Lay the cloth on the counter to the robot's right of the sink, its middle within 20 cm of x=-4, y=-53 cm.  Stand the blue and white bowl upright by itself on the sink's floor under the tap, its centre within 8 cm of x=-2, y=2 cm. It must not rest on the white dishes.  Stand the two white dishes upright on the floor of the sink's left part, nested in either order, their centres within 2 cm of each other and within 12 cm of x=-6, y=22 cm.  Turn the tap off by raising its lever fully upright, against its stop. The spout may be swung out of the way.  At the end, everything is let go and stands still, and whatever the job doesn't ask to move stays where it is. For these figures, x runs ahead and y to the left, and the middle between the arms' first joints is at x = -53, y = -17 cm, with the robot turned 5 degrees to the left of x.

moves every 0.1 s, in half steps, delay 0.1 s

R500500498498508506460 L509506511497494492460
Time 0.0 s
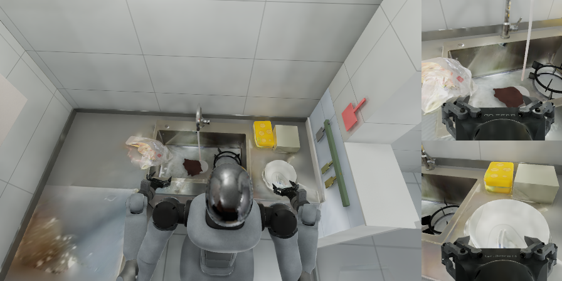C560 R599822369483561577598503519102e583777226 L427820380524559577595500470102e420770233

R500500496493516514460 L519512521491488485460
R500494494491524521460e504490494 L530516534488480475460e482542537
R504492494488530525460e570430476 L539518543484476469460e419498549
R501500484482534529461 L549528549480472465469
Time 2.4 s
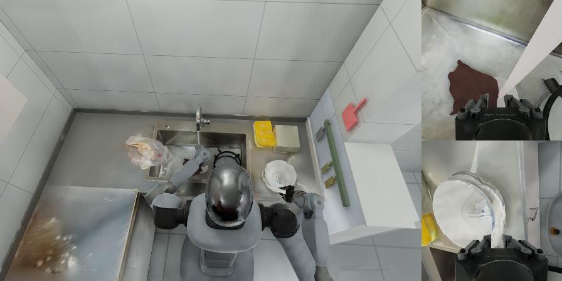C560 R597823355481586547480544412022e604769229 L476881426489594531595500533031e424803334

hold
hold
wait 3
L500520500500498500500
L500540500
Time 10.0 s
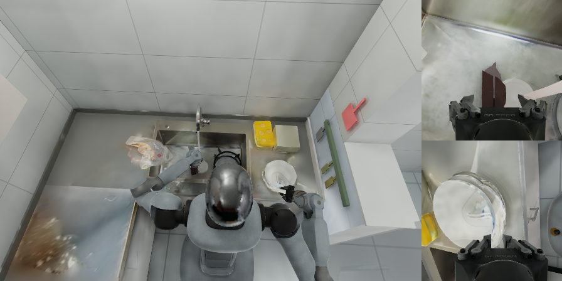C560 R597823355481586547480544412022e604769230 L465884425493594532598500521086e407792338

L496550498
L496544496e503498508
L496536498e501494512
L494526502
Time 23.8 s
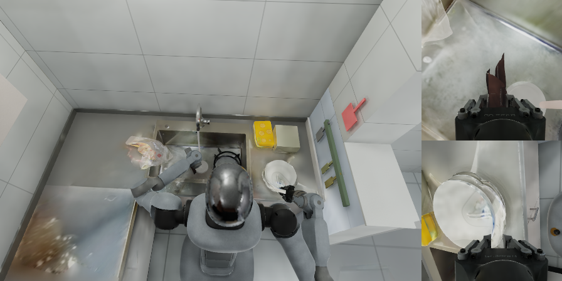C560 R597823355481586547480544412022e604769230 L460883421485595527589500546033e406791338

L513402491508516503490
L521394489510522503490
L527390488510528501490
L525384488512530501490
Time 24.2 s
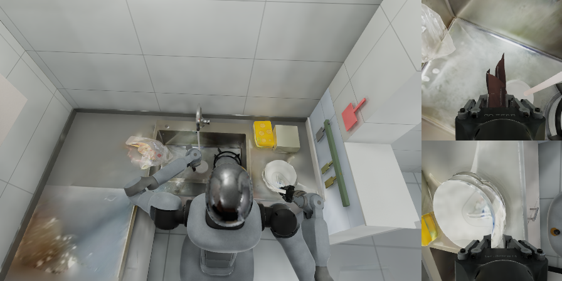C560 R597823355481586547480544412022e604769230 L463864419488594533594500534033e400785338

L523384487512530503490
L525386486512530503490
L523388487512528501490
L519404487510524501490e467440518
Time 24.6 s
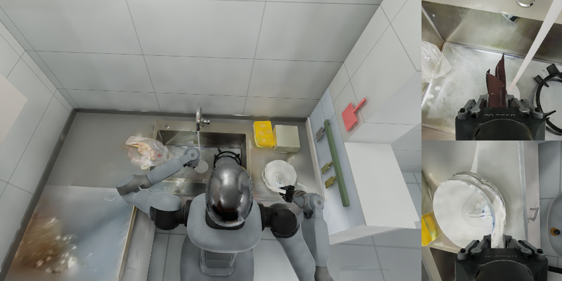C560 R597823355481586547480544412022e604769230 L467841416495591542599499513033e393777339

L515420491508520503490e471438522
L508448493506514502490
L504468494504508502490
L500488494
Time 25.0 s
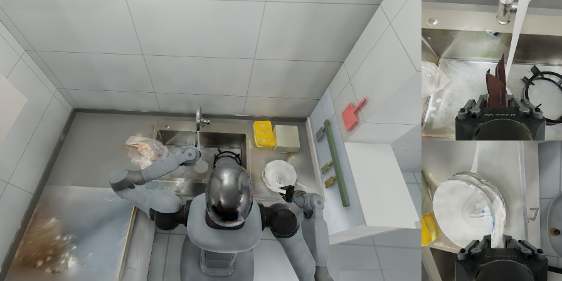C560 R597823355481586547480544412022e604769230 L470827415500588547600500501033e388768342

L498494500e494480508
L496498500e492480505
L496500500
L498502496
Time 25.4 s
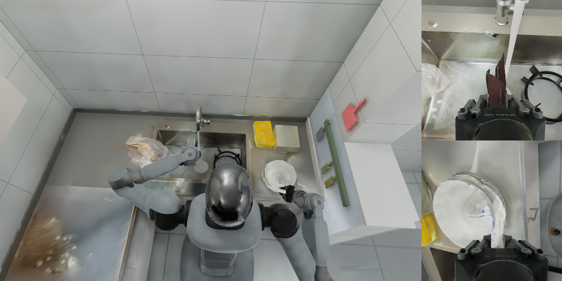C560 R597823355481586547480544412022e604769230 L470825415500588547600500500033e387766343

hold
hold
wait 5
L520498499502508500490
L540498499502514498490
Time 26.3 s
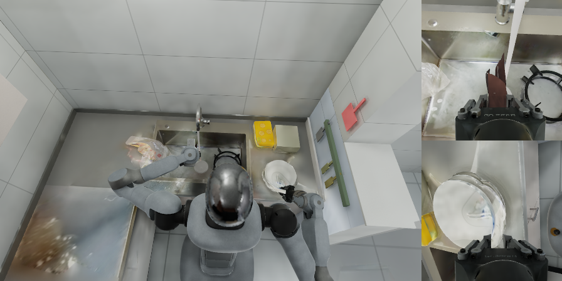C560 R597823355481586547480544412022e604769230 L471826414500588547600501499033e388766343

L574498495502524496490
L588496496504532496490e521490541
L607496493504538496490e527484550
L611494495506540496490
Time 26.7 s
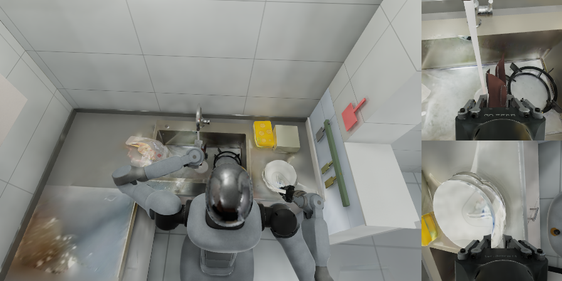C560 R597823355481586547480544412022e604769230 L486825414511587549598499480033e392766348

L623498492504542494490
L619498492504542496490
L617498495504540496490e551492555
L617498495504540496490e552482557
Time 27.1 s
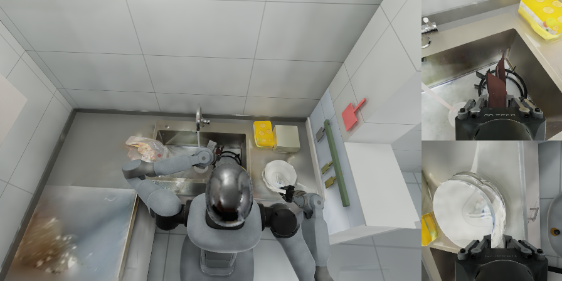C560 R597823355481586547480544412022e604769230 L511823412529584546587497451033e401767358

L614500501506538498490
L616504501504536498490
L614506507504534498490e568442570
L609508515506532498490e574442565
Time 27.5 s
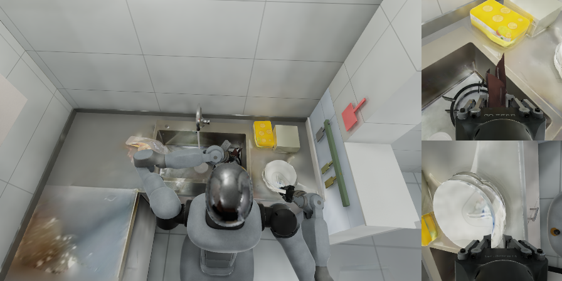C560 R597823355481586547480544412022e604769230 L537823411544581539570497428033e413762371

L609510517504530498490
L609512517504530498490
L609512519504528498490e592462542
L603516521504526500490e594460536
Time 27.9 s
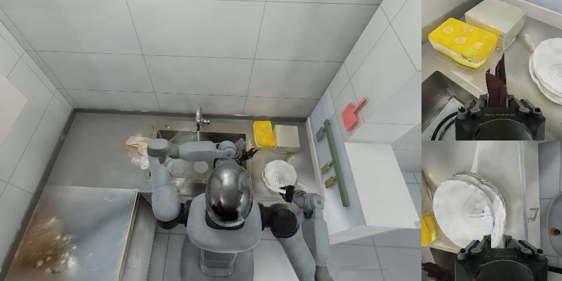C560 R597823355481586547480544412022e604769230 L561824412554579530550498413033e430754381

L589522524504522500490
L573530523502516500490
L551540519502508500490
L539544517500504500490e554480509
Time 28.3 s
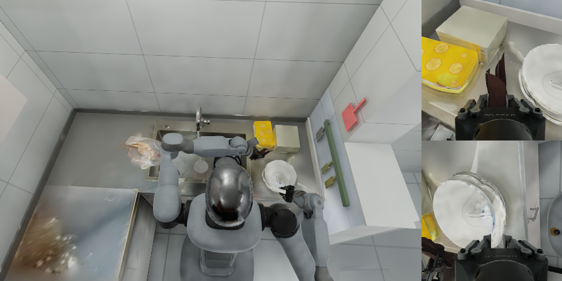C560 R597823355481586547480544412022e604769230 L579828415559577523536500407033e446749386

L521550509e542478509
L511544515
L503536508
L506530500
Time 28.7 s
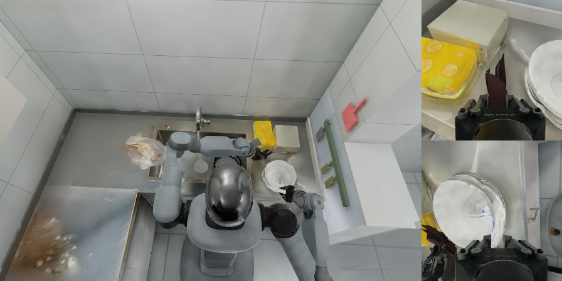C560 R597823355481586547480544412022e604769230 L583837417559578522535500406033e453747387

L504518500e514488503
L502512498e512480505
hold
hold
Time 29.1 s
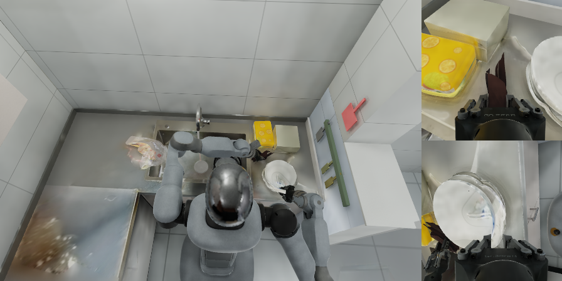C560 R597823355481586547480544412022e604769230 L584840417559578522535500406033e456746387

hold
hold
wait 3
L500500498500500500523
L500500498500500500523
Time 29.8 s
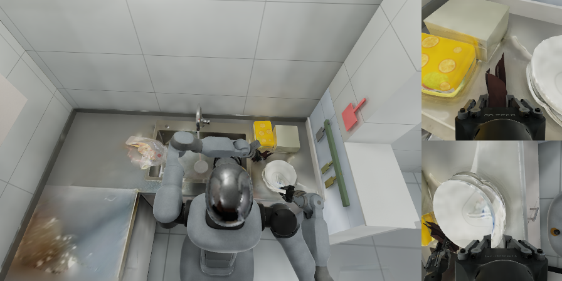C560 R597823355481586547480544412022e604769230 L584841417559578522535500406033e456746387

L500500500500500500519
L502498500500500500505
hold
hold
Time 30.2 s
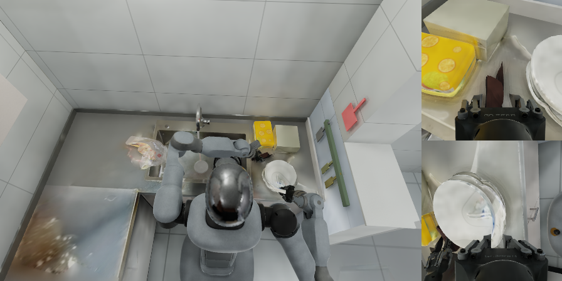C560 R597823355481586547480544412022e604769230 L584841417559578522535500406054e456746387

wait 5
L496486500
L490470497
L482452497
Re488512501 L474442492502498498500
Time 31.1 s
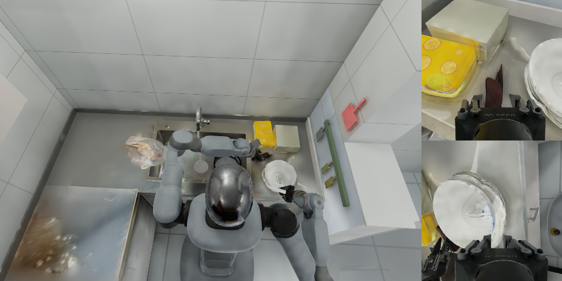C560 R597823355481586547480544412022e604769230 L583838417559578522535500406054e455745388

Re488514501 L455438487502488498500
L435438478500482500500e436454500
L414446470502476498500e422458493
L397452473504468498500
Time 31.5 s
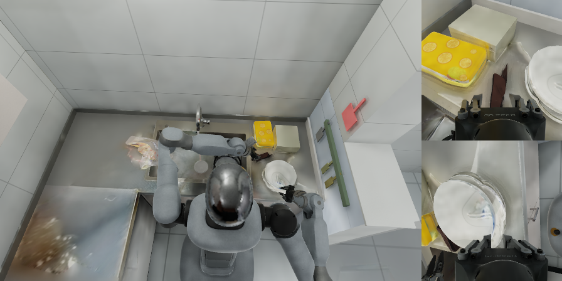C560 R597823355481586547480544412022e603770230 L571824416556577530546501411054e442738387

L384470461500462498500
L384466461502460496500
L376472458502462498500
L378470462502462496500
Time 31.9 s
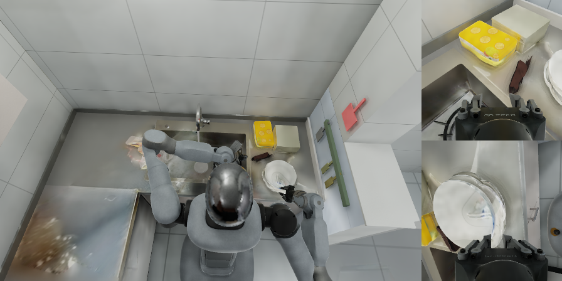C560 R597823355481586547480544412022e603771230 L548818413546576546569503427054e425736384

L378474470502464496500e413530450
L373478474500466498500e409532442
L371482482500468498500
L373482488502472496500
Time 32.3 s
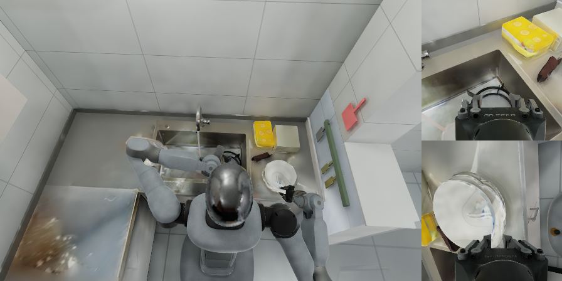C560 R597823355481586547480544412022e603771230 L517812409530574560588503453054e405740372

L368486492502472498500
L366490491500472500500
R503512508 L368488494502474498500e413498390
R505524514 L366486495502472498500e418498377
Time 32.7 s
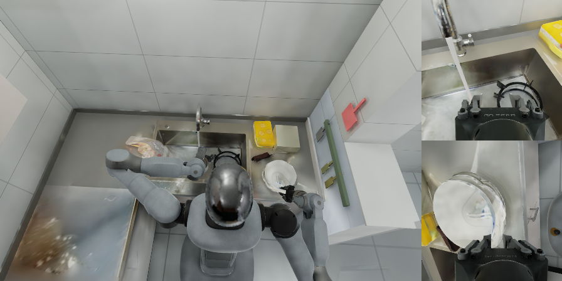C560 R597824356481586547480544412022e603771230 L489809409517573566596503472054e386737354

R507530518e505520516 L368488492500472498500
R507532518e505522518 L370486496502474498500
R505528518 L368486498502472498500
R505526516 L366488497502472498500
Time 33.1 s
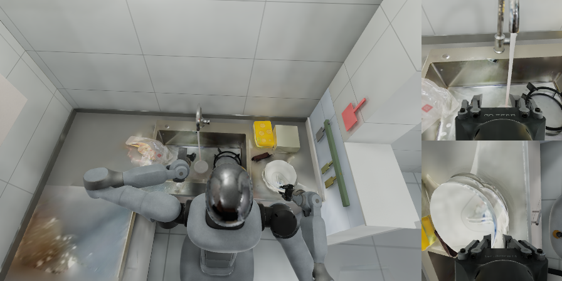C560 R599829359481586547480544412022e604774233 L460806409504572569600502493054e372734329

R505518512 L370486498502472498500
R503512508 L372486500502472498500
R502506504e494512504 L392488503502478498500
Re490510501 L408490502502482500500
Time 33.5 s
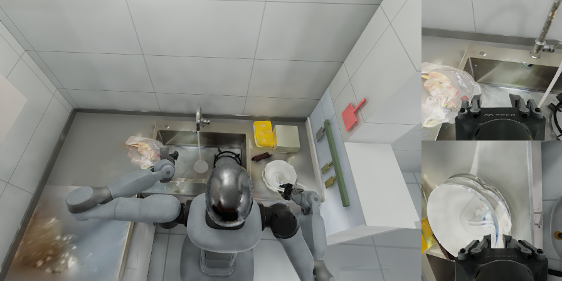C560 R599833361481586547480544412022e606776235 L434804408491571570599500512054e368728306

L438492502502486500500
L460496501500490500500e501480482
L482496501e500482494
L492498499
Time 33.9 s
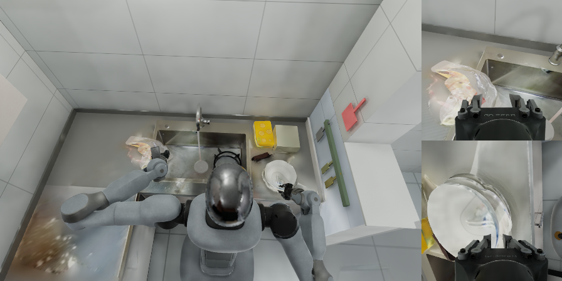C560 R599833361481586547480544412022e605777236 L423803409485571569598500521054e368725298

hold
hold
hold
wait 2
R502500500500500500479
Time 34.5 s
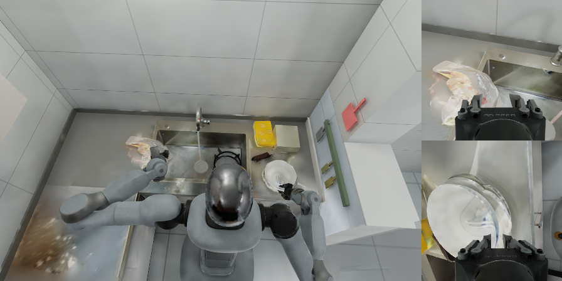C560 R599833361481586547480544412022e605777236 L422803409485571569598500521054e368724297

R502500500500500500479
R500498500500500500489
hold
hold
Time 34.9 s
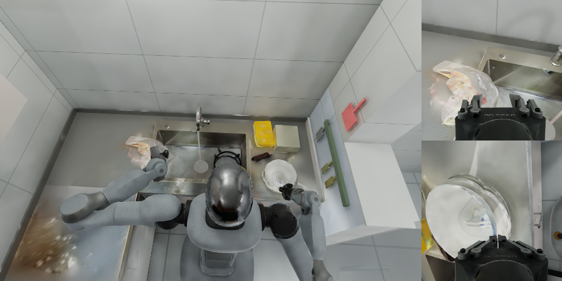C560 R599833361481586547480543412002e605777236 L422803409485571569598500522054e368724297

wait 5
R500482502
R500466502
R502450504
R502444504
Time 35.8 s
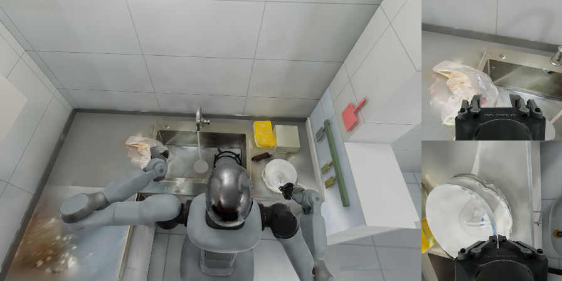C560 R599829361481586546479543412003e606777236 L422803409485571569598500521054e368724297

R504454506
R504470504
R502486502e508490499
R502494502e506490496
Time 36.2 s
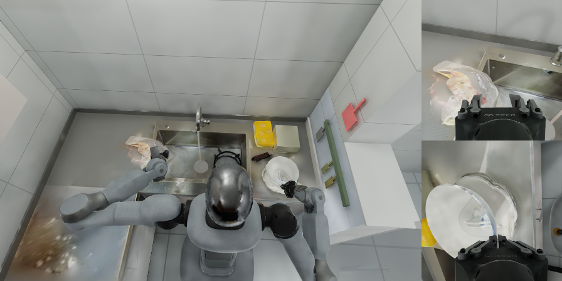C560 R599821361481586547480543412003e608776237 L422803409485571569598500521054e368724297

hold
hold
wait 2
R481500513502496500499
R462500524502494500499
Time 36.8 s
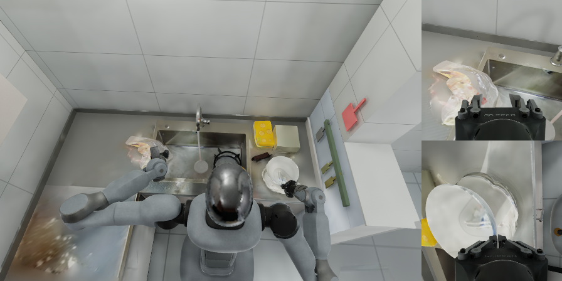C560 R599821361481586547480544412003e610776238 L422803409485571569598500521054e368724297

R433498538500488500499
R419498549500484500499
R400496560502480500499
R392498563502478500499
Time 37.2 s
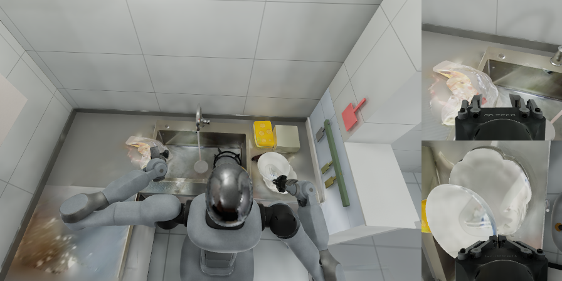C560 R586821370477586545486543411003e619777250 L422803409485571569598500521054e368724297

R386500565502478500499
R390504563500480500499
R390508561500484498499
R390512561502486498499
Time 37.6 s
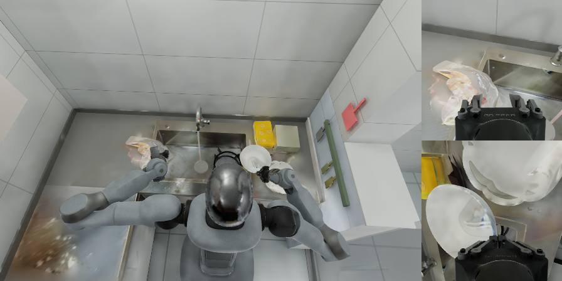C560 R563822382472586542498543410003e631781277 L422803409485571569598500521054e368724297

R382518557502488500499
R380524555500492502499
R376524552500492502499
R380524553500492500499
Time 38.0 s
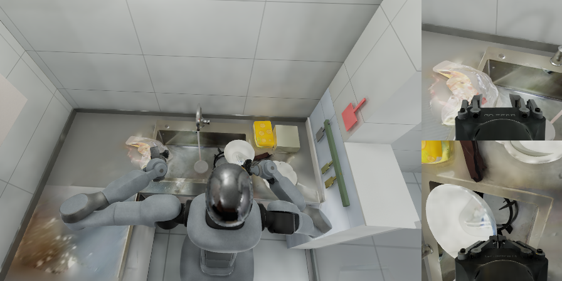C560 R540826393470586540504544410003e622793303 L422803409485571569598500521054e368724297

R381526551500492500499
R381528551500494502499
R381528549500494500499
R383528551500494500499
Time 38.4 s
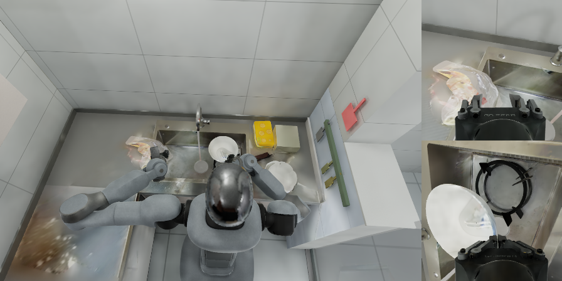C560 R516832404468586539508544410003e605802321 L422803409485571569598500521054e368724297

R387532549500494500499
R391540545500494500499
R403556538
R414570533
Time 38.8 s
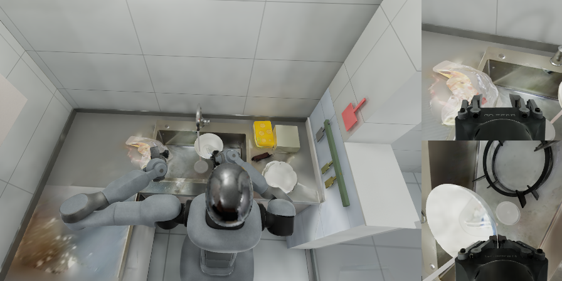C560 R494839413465586538511544411003e586806331 L422803409485571569598500521054e368724297

R434590522
R445604511498498498499
R464612504
R474610502
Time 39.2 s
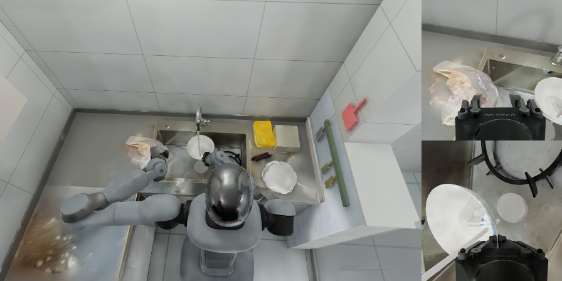C560 R481857419466586538512545411003e574809330 L422803409485571569598500521054e368724297

R490602501
R500594502
R506578506e498498504
R506566504e503496512
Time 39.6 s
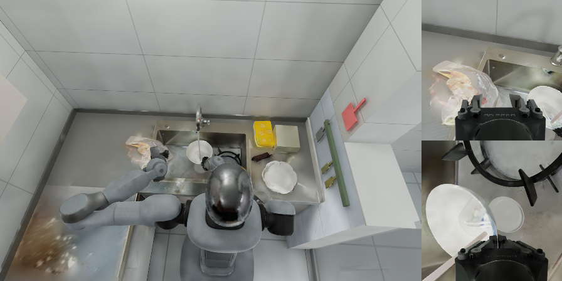C560 R480877419465586538512544411003e569811326 L422803409485571569598500521054e368724297

R509550509
R507538508
R502524506
R496514506e509492521
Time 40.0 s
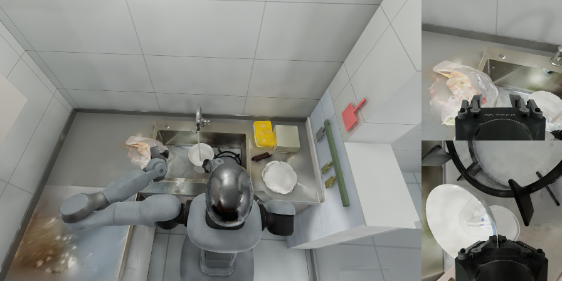C560 R482887420466586537512543411003e569810327 L422803409485571569598500521054e368724297

R494506504e514490525
R500504506
hold
hold
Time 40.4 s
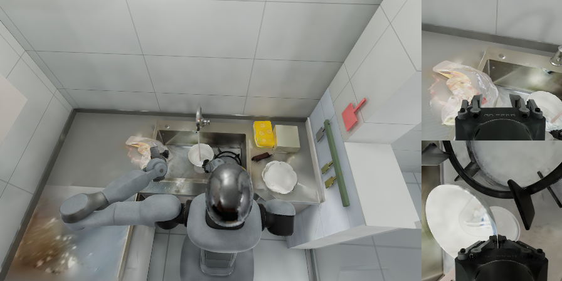C560 R482889421466586538512544411003e571809330 L422803409485571569598500521054e368724297

hold
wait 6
R500500500500498500521
R500498500500500500521
R502500500500500500515
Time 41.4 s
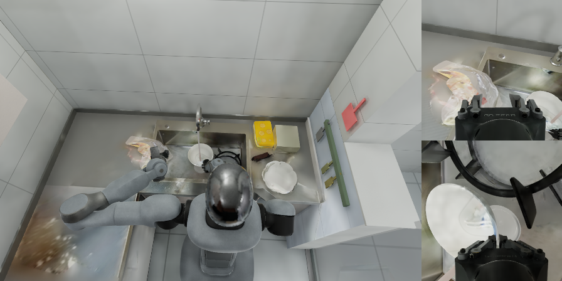C560 R481889421466586538513544411012e571809330 L422803409485571569598500521054e368724297

hold
R502502498
R504504498
R502502498
R502502498
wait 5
R500490494500500500519
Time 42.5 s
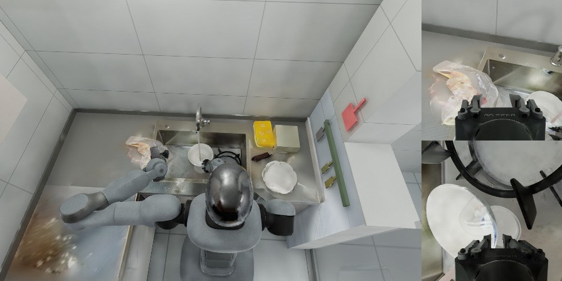C560 R481889421465586538513544411021e571809330 L422803409485571569598500521054e368724297

R501482490500500500519
R503462488502502500513
R503446486
R501418488506502498500e530494504
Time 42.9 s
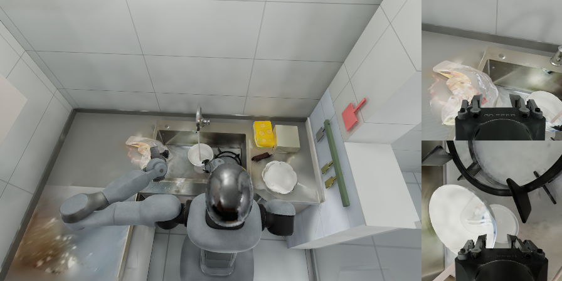C560 R482884419466586538512544411040e574809329 L422803409485571569598500521054e368724297

R503398490510504497500e530494506
R504374496514504497500
R504364498514504497500
R520370499514504499500e512500493
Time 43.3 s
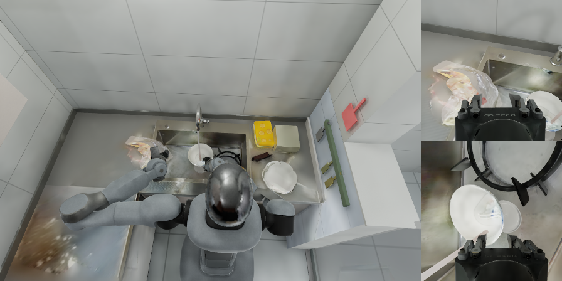C560 R485864416471585543510548413040e579808330 L422803409485571569598500521054e368724297

R536382496514506501500e512508473
R563412486510508505500
R583424485510508505500
R611444483508510505500e553512419
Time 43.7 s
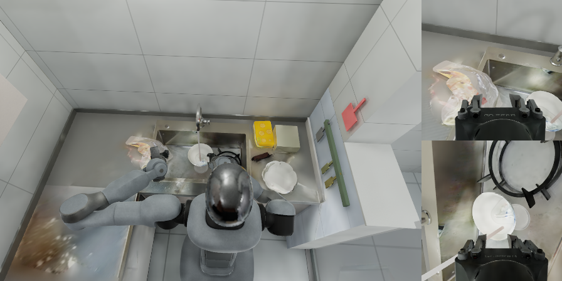C560 R495843414473581551506555417040e586808325 L422803409485571569598500521054e368724297

R619450482508508506500e543516391
R626462474503510508500
R630458478505510508500
R632456480506510506500e549488399
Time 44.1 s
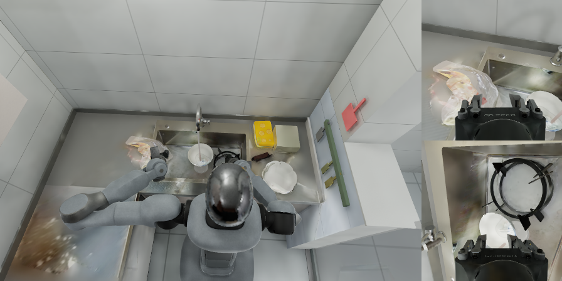C560 R516834410472578555500558418040e597809310 L422803409485571569598500521054e368724297

R632458480506510504500e533486394
R624462470506508506500
R627466464506508502500
R622476448504506498500
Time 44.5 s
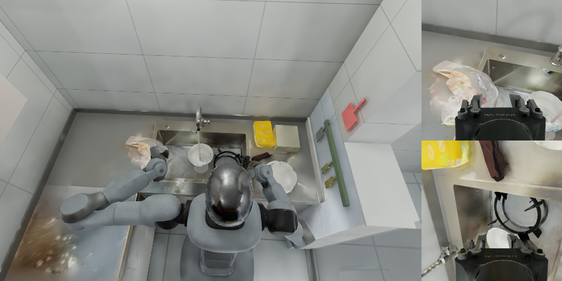C560 R541826405471575560493561421040e607805289 L422803409485571569598500521054e368724297

R614482437504502494500
R607490421505500492500e521428359
R604494410503498490500e498418348
R600498402501498490500
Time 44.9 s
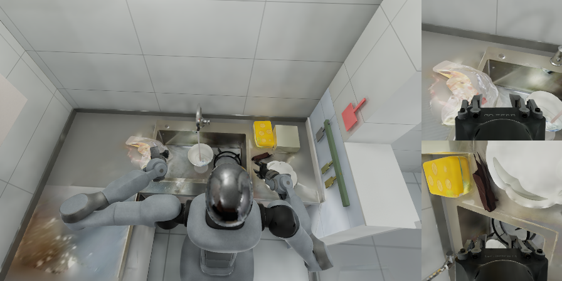C560 R566822390473573563494564423040e615789260 L422803409485571569598500521054e368724297

R602496404503498490500
R602500402503500490500
R606502403503500490500
R600504406501502490500
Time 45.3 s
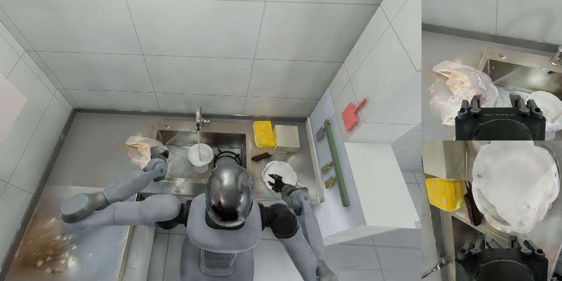C560 R585820371475572564502567425040e607771233 L422803409485571569598500521054e368724297

R600510410499504488500
R583522429499506486500
R572534444497510486500
R544536465497510488500e477470481
